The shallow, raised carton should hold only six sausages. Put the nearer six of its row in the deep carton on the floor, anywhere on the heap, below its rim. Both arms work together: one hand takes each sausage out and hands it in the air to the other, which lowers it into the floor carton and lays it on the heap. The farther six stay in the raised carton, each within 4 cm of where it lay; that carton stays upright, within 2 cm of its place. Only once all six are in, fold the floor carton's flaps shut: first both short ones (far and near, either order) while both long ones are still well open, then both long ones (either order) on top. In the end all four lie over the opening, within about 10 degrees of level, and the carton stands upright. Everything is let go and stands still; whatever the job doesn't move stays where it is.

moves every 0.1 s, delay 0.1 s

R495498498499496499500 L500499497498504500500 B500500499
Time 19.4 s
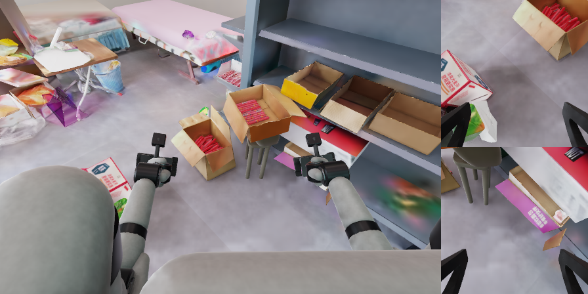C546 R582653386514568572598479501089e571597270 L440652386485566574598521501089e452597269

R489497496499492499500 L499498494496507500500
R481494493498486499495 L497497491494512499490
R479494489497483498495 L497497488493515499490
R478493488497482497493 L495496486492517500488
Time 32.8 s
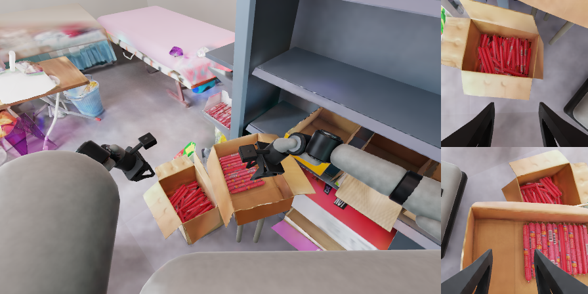C546 R524639358448585503475482595040e601576284 L441651369538586533565500424043e423579268

B519495500
B519495501
B519495501
B519495500
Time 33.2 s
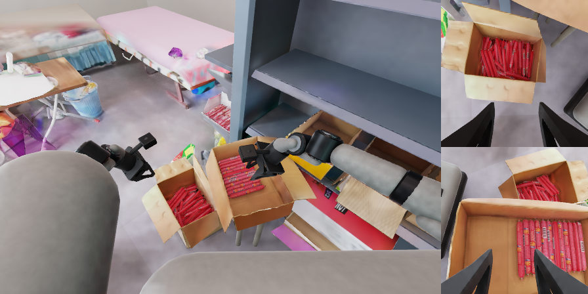C546 R524642354448585503475482595040e602578279 L441653365538586533565500424043e423581265

B519494500
B518494501
B518495501
B518495501
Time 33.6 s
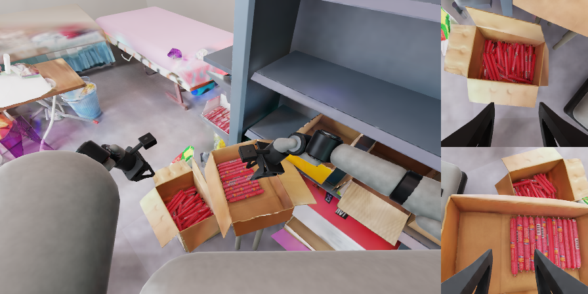C547 R520642351448585503475482595040e597579277 L437654362538586533565500424043e419582262

B519495500
B519495500
B519495501
B519495501
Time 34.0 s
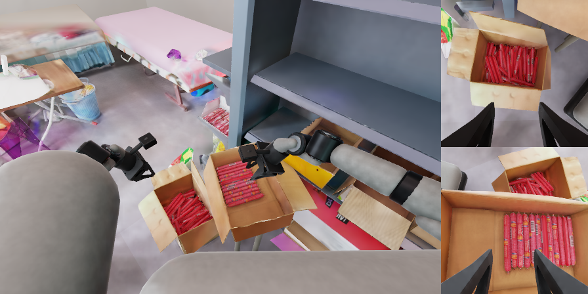C546 R525641355448585502474482595040e603578282 L442653366538586534566500425043e424580265

B519495501
B519495501
B519495500
B519495500
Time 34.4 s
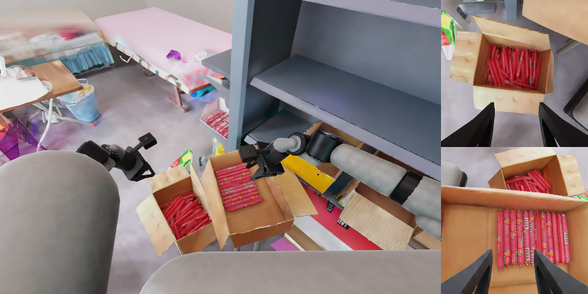C546 R524638355448585503476482595040e601575281 L441650367538586533565500424043e423578266

B519495501
B519495501
B518495501
B518495500
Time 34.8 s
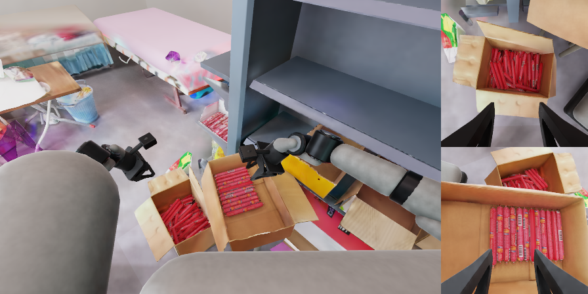C546 R523638353448585502475482595040e601575280 L440650364538586534566500425043e422578263

B514496500
B509497500
B505498500
hold
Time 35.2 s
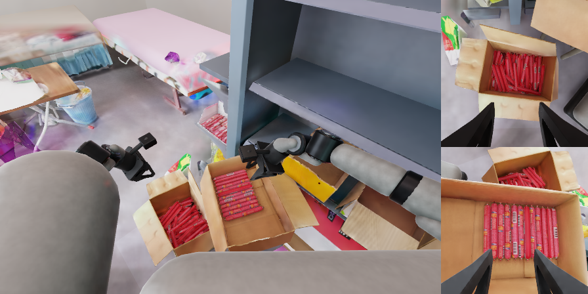C546 R521636359448585503475482595040e598573285 L438648370538586533565500424043e420576269

hold
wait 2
R501510497498500498500 L507489500497500499500
R503521495497500496500 L513478501495501498500
R504531492495500494500 L519467504494503496500
